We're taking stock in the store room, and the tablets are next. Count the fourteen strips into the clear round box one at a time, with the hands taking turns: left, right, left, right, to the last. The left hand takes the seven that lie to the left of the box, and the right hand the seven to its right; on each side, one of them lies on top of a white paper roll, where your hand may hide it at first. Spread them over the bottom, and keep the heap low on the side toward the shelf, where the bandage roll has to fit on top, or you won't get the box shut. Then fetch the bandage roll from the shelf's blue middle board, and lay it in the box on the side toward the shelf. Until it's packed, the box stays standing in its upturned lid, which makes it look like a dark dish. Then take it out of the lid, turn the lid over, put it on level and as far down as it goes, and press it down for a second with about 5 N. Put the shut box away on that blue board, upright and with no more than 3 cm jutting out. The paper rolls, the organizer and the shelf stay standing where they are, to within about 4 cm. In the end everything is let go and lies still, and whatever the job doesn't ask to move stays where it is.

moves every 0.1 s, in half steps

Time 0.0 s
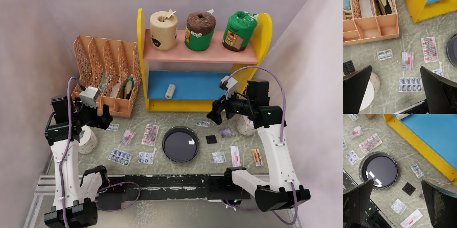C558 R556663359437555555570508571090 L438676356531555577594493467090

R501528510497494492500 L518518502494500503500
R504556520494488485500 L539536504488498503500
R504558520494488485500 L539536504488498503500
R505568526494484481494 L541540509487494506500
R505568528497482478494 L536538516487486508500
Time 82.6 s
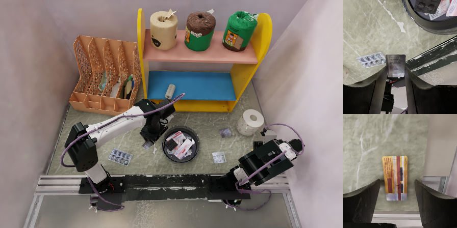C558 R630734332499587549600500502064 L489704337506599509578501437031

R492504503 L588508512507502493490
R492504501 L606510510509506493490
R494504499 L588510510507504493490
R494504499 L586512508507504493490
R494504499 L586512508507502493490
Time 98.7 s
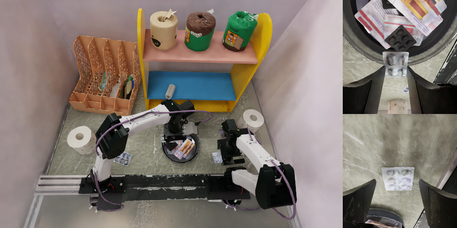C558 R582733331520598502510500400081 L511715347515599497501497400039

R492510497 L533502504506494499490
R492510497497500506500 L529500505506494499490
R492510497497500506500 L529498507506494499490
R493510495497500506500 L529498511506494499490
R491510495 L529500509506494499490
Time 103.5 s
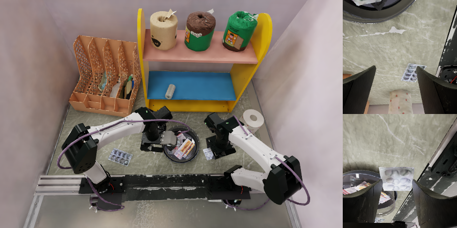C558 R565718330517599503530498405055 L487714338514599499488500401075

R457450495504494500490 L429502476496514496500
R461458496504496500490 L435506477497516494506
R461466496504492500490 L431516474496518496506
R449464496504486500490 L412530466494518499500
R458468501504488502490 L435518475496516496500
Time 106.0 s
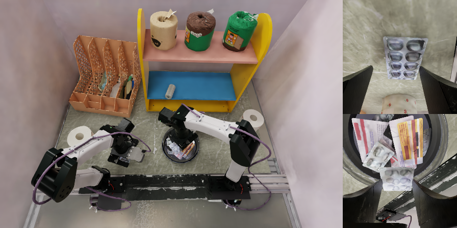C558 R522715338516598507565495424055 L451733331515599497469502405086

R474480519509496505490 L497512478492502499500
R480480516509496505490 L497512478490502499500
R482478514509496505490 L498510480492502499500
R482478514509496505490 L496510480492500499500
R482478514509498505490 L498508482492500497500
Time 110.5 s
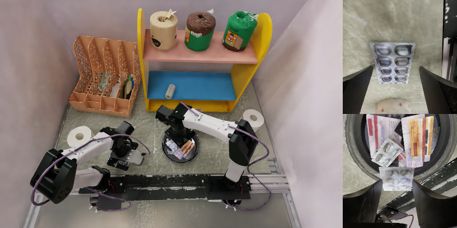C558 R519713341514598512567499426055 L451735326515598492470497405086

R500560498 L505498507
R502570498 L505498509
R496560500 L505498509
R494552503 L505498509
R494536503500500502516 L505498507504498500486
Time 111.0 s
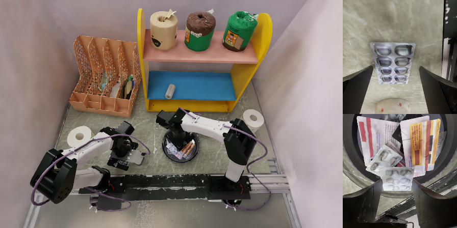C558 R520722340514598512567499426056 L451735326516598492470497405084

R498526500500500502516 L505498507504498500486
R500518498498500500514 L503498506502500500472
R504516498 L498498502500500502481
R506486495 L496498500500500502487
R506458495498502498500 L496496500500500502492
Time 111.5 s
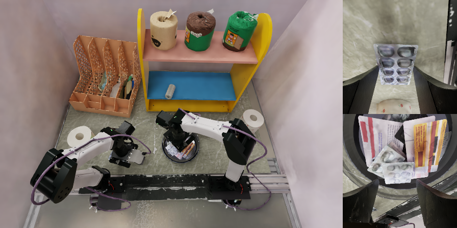C558 R519722341514598512567500426070 L452735327516598494470499404063

R535436508501510494500 L498476500500500502492
R563418521507518489500 L498454500500500502492
R592434528509522489500 L519440506
R609448536511524487500 L537432510504498500490
R607466536511520487500 L549438508502496502490
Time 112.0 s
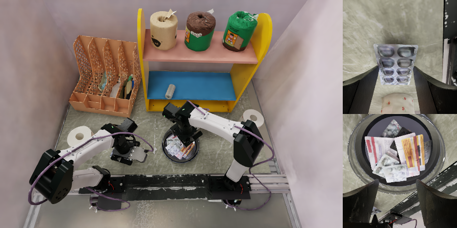C558 R528712345517598513559500419070 L457728329517598495469500405063

R610486530508516485500 L549444504498492504490
R610498526506512483500 L549448506496488504490
R608496526506508485500 L547452507498488504490
R604494530509508487505 L551452508500488504490
R604496532509508487505 L555454508500488504490
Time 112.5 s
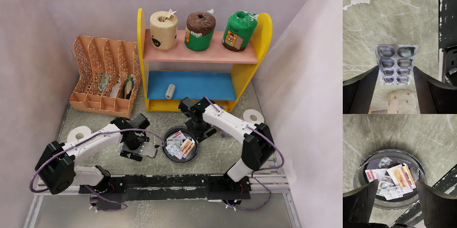C558 R546712350525596512549498413073 L468719330517598494471500404063

R600498533509508487500 L555456510500488504490
R599504535510508485500 L558460513500488504490
R597508535510510485500 L560462513500488504490
R595510535510510483500 L560466513500488504490
R595516535510510483500 L564474515502488502490
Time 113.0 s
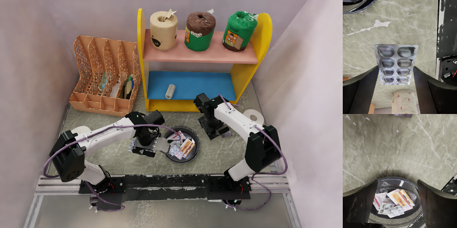C558 R563714356533594511539497408074 L482713332517598494475499403063

R595522537510510483500 L566480515502488502490
R592526534510510483500 L566484515502488502490
R593532536510510483505 L570488516502488502490
R589536538512508483505 L571490518504490502490
R587540536510508483500 L571492518504490502490
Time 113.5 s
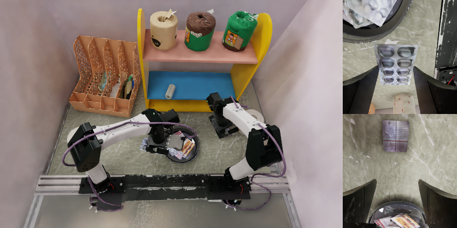C558 R579720361540591510530498405079 L496713334515599494479497402063

R583550537508508483500 L575494520504490502490
R581560535506508483500 L579496519504490500490
R570558532506506485500 L571496518504492500490
R549546523507502487500 L571498518504492500490
R530530519507498489500 L567496519504492500490
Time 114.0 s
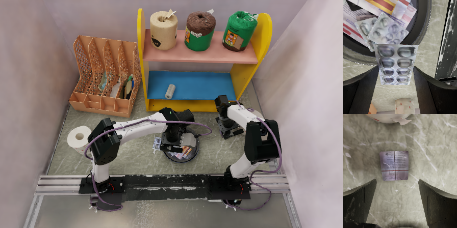C558 R589730365545589509523498403079 L510714337515599495483497402063

R520522514505496491500 L565496519504494500490
R517518508503498492500 L546494513504494502490
R517516504501498492500 L533494510
R516514500501500492500 L527492509
R516512500501500492500 L527492509
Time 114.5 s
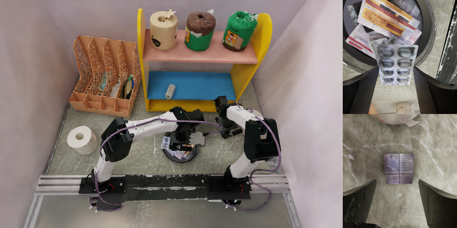C558 R590732366546588511524500403079 L519715339515599495485498401063

R518512498499500492500 L525494509
R518510498499498492500 L521494508
R516510496499498492500 L519492508
R516510496499500492500 L519492510
R518508496499500492500 L521492510
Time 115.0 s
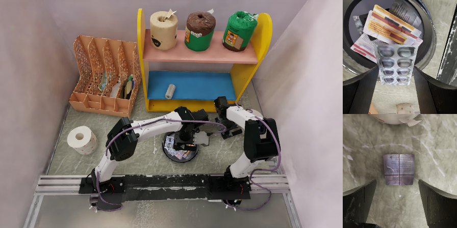C558 R590733366546588511524500403079 L523716339515599495486498401063

R516508496499500492500 L517492508
R516508496499500492500 L511492507
R516508496499500492500 L505490506
R514506496499500494500 L501490506
R512502499 L503490506
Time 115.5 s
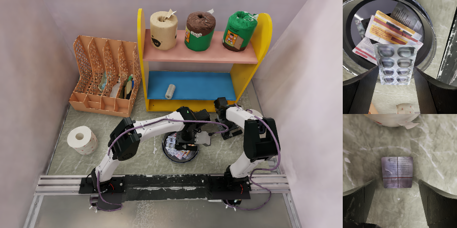C558 R591734366548587511524499403079 L525716340515599495486498401063

R508500501 L503490506
R504498502 L503490506
L502494504
hold
hold
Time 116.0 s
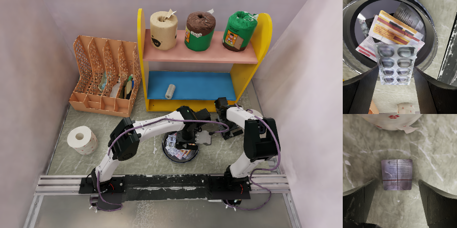C558 R592734366549587511524499403079 L525715341515599497486499401063

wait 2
L498528500
L498556500500498500490
L498566500
L498566500
L504542504502500496516
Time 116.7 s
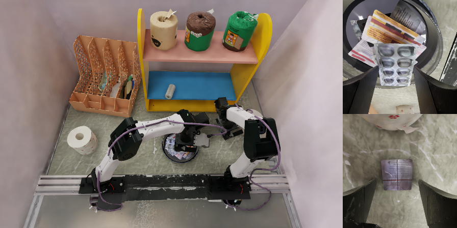C558 R592734366549587511524499403079 L524721340513599497487499401064

L506532503502500496516
R500500500500500500481 L506524503502500496514
R500498500500500500481 L504514502
R498500500500500500468 L496482500
R498500500500500500481 L490454501
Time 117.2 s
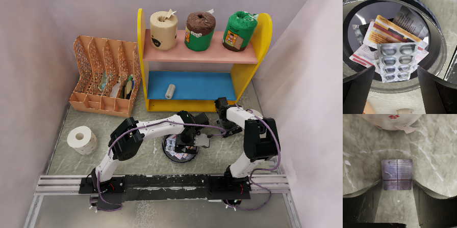C558 R592734366549587511524499403053 L525723341515599498487500401078

R498500502500500500487 L488450501
R500500502500500500492 L481436506499490492500
R500500502500500500492 L471430511500478484500
R500486502500500500492 L459428515499464478500
R498472502 L454424517499456470500
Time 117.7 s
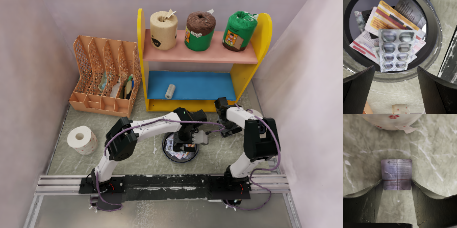C558 R592734366549587511524498403051 L521716341517599499495500400078

R488456497500496500490 L454434521500450464500
R477438495502492502490 L460446521500450462500
R460432486504486502490 L464456520500450462500
R445430478504482502490 L472458521499450460500
R437434473502480502490 L476460523501448458495
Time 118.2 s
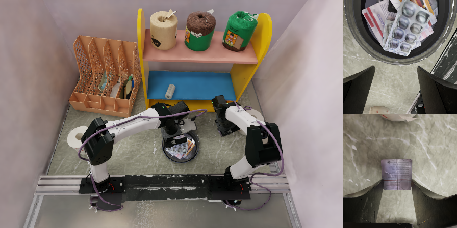C558 R586725364548587515532499405051 L511710344530595507525499403078

R436440469500482502490 L480460522501448458495
R436444467500484502490 L480458522501448458495
R436446465502486502490 L483458524503450457500
R433450463502486502490 L479458525503450457500
R433454463502486502490 L475458525503450457500
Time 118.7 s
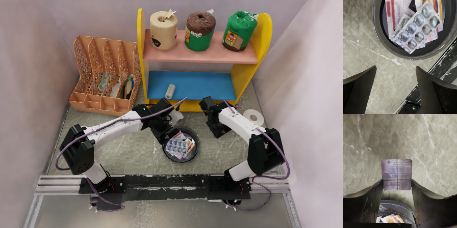C558 R574718359546587521545498411051 L504707346541590518551494414073

R438462465502484502490 L473456527503450457500
R442468466502482502490 L471456529503450457500
R440474467502480504490 L469456530505450457500
R436474467502478504490 L467456530505450459500
R430476468504478504490 L465456530505450459495
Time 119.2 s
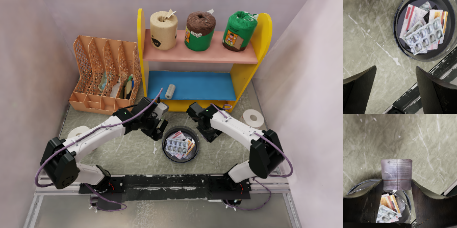C558 R562714352542586528559497419051 L495703349548581532573483434073

R426478466504480504490 L463454532505450459495
R425482464502482504490 L460454535506450461500
R425488464500484504490 L456456533506450461500
R427494464498488502490 L454454534506450461500
R427498462498490500490 L450456534508452463500
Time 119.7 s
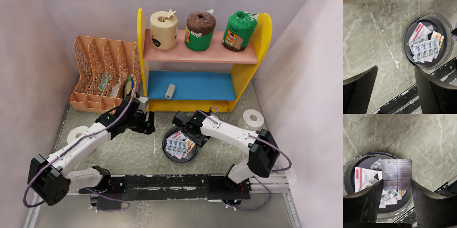C558 R546712345535586537573499432051 L485697354549572550587467462068

R448496472 L467462528507466471500
R455496473498496502490 L471464526507470473500
R463496474498498502490 L474468523507472475500
R459496475498496502490 L470472524507472477500
R463498476 L474472521508478481500
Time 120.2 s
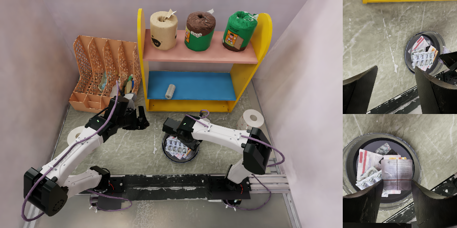C558 R537712341533586540577500437051 L478693357545566560588457480068

R470498481 L480472520510482483500
R478498482496502500490 L484476518508486485500
R478498482496500500490 L484478516508486485500
R478498482 L486478516511488487500
R480498482496500500490 L487480514511490487500
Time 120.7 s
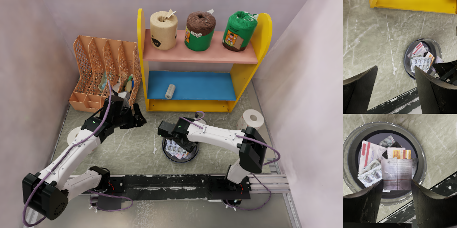C558 R533712340532586541579500438051 L475691358543564564588453489068

R478498482496500502490 L487478514511490487500
R480498482 L488478516511490489500
R486498483 L491480513511494489500
R490498487 L497482510509496491500
R495498491 L499484510509498493500
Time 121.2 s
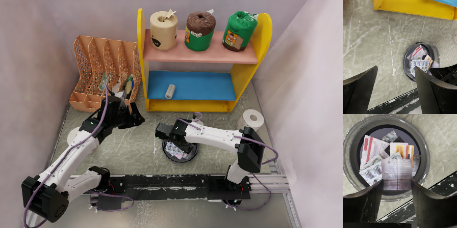C558 R530712338531586541579501439051 L473691359541563566587451493068

R497498490 L501484510509500493500
R497498490 L499484510509500495500
R497498490 L499486508509500495500
R497500492 L501488506508500497500
R500500496 L502494504
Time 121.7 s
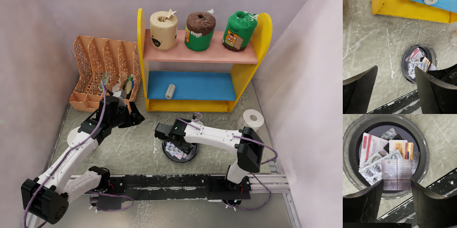C558 R530712337531586540579500438051 L473689360542559568585449491068

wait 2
L500504498
L500504498
L500504498
L500504498
L500504498
L500504498
L500504498
L498504498
R500524504 L498504498
R500550504
R500562504
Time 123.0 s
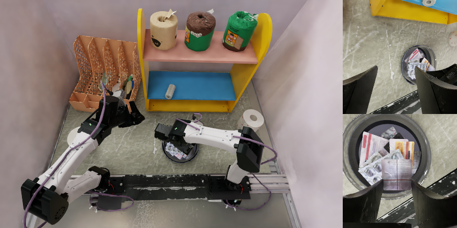C558 R529713337530587539578501438051 L473688360543559569585449491068

R504566502
R500546502500498498516
R498528502500498500516
R500516502500498500514
R504512500
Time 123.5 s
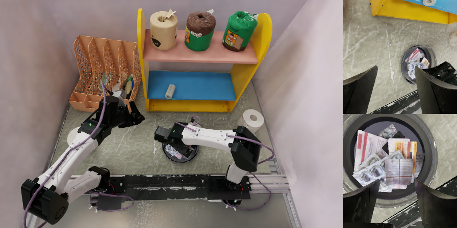C558 R529719337530587539578501438066 L473689360543559569585449491068

R504482504
R503452508
R489424542507492493500
R478406571513486490500
R482424587518482482500
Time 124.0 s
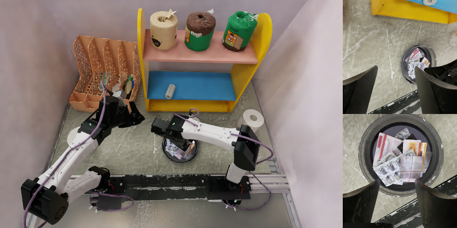C558 R523708344526586543579506440066 L473689360543559569585449491068

R490450590519480476500
R496466587519480474500
R501478564514484478500
R496472569516484482500
R490468574518484482500
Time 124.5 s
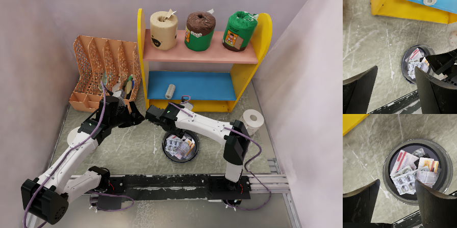C558 R519701356529580552585504447066 L473689360543559569585449491068

R480462589522484481500
R488472572518488484500
R490474572518486482500
R491470576518486482500
R478460591522484483500
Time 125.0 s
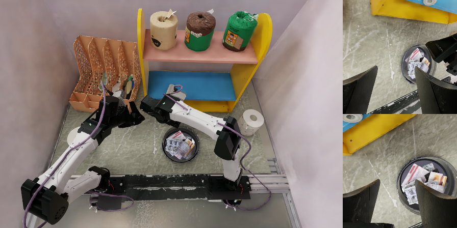C558 R514697367529575560588504453066 L473689360543559569585449491068

R487470576518488486500
R490470574520486484500
R485468578520486486500
R473460596525484487500
R479468581523488489500
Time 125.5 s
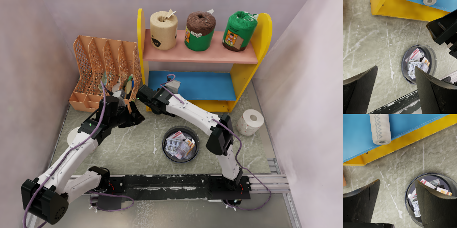C558 R509691381527568569592502461066 L473689360543559569585449491068

R492476586523488487500
R500480585522488485500
R499478595525488489500
R499480593525490491500
R496482569521492494500
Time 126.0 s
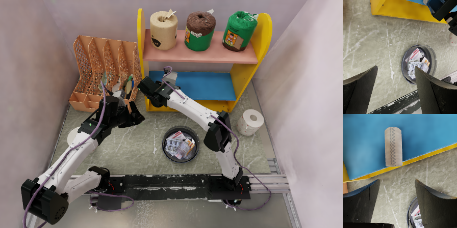C558 R509689393526561575595500468066 L473689360543559569585449491068

R499486559519494494500
R500494550517494494500
R506498550515496492500
R511504547513498492500
R511498543513498494500
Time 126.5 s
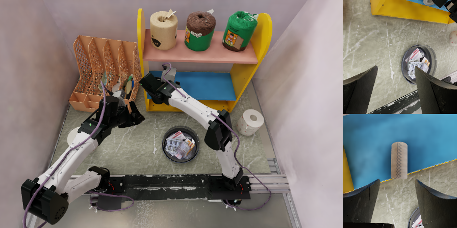C558 R509688399523557579596500472066 L473689360543559569585449491068

R511500539513498494500
R510500535511498495500
R510494535514500496500
R508490533514500498500
R507492527512502499500
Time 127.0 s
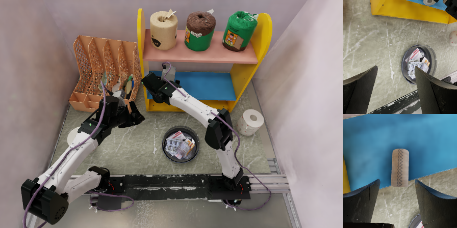C558 R509690403523554581597498474066 L473689360543559569585449491068

R508490519510502499500
R508490515510502499500
R508490515510502499500
R508490515510504499500
R508488513508504501500
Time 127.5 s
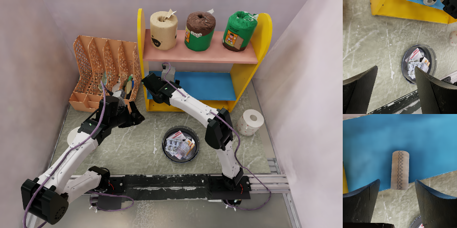C558 R510691404523553582597497474066 L473689360543559569585449491068

R505484509506504503500
R503488506
R502492502
R500492498
R500494498
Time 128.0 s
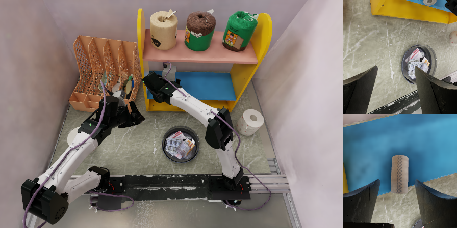C558 R510690406524551583596498473066 L473689360543559569585449491068

R500494498
R500494498
R500494498
R500494498
R500494498
R500494498
R500496498
R500496498
R505506506
R510518515500502500500
R512530519
R510542521
R504548516
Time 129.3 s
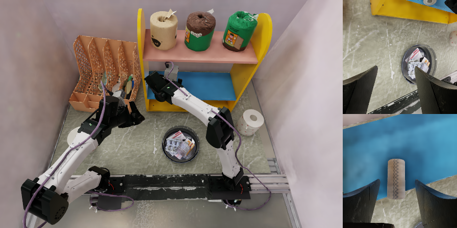C558 R513692408526551582596498471066 L473689360543559569585449491068

R497546512
R493536509500498500486
R493530507500498500486
R493520507500498500476
R494520505500498500485
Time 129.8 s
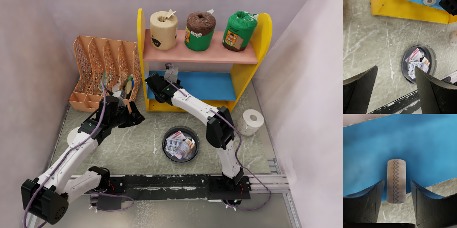C558 R513694409526550583596500471044 L473689360543559569585449491068

R496520502498498498478
R496520502498498498487
R498516502498498498491
R498514502
R496502484498492498500
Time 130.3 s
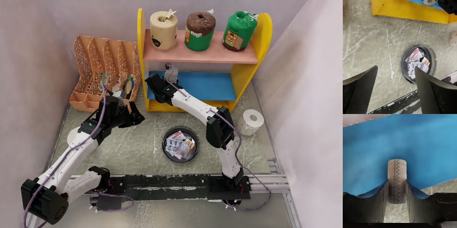C558 R513694409525550583596500471029 L473689360543559569585449491068

R496490464498484498500
R497488436498472498500
R494488414496462498500
R480488412498458502500
R472490413501454506500
